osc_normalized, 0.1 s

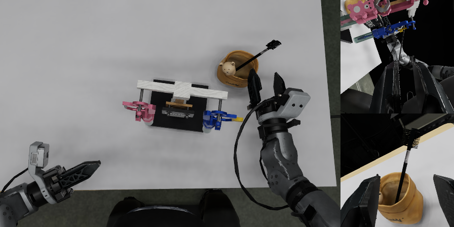R 360 -203 107, 98 9 -17, 0 -87 -48, 58. L 168 144 168, 42 -90 8, -28 -5 96, 16. Camera 109 0 1028, 18 0 -98, -1 -100 0

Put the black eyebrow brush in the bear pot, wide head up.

[0.003, -0.095, 0.025, 0.000, 0.000, 0.000, -0.51, 0.000, 0.000, 0.000, 0.000, 0.000, 0.000, 0.60]
